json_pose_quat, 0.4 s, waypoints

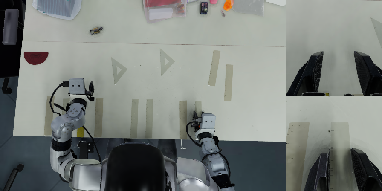R 171 -248 10, 79 -3 -62, -4 -100 -1, 27. L 294 201 69, 77 -2 -63, -2 -100 0, 41. Camera 135 -2 857, 14 -2 -99, -2 -100 2
{"right": {"position": [0.171, -0.248, 0.010], "rotation": [0.004, 0.899, -0.021, 0.438], "gripper": 0.027}, "left": {"position": [0.294, 0.201, 0.069], "rotation": [0.005, 0.903, -0.007, 0.429], "gripper": 0.041}}

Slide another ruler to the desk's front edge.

{"right": {"position": [0.171, -0.249, 0.013], "rotation": [0.008, 0.903, -0.022, 0.428], "gripper": 0.042}, "left": {"gripper": 0.042}}
